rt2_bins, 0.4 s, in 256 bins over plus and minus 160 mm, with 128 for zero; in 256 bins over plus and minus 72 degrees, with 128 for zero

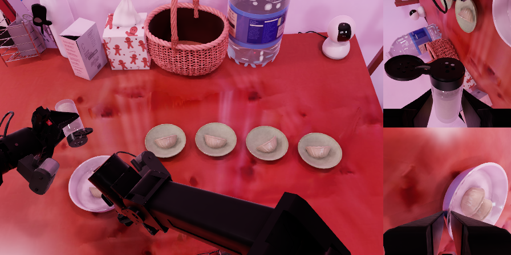R 319 179 26, 37 42 -83, 52 65 55, 10. L 416 267 177, 79 -52 -34, -5 49 -87, 38. Camera 8 -18 708, 60 6 -79, 6 -100 -3

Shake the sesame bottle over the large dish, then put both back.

0 128 128 128 128 128 128 255 118 133 100 65 177 142 254
